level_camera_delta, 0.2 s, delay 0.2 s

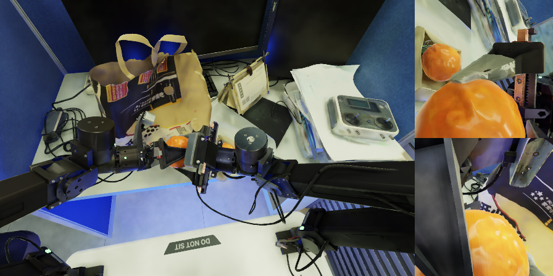R -65 439 248, -95 19 26, 19 -33 92, 73. L -73 436 244, 86 38 34, 49 -79 -36, 87. Camera 617, 0 83 55, 100 0 0

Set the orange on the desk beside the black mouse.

R500499501500500500485 L501499502500500500471
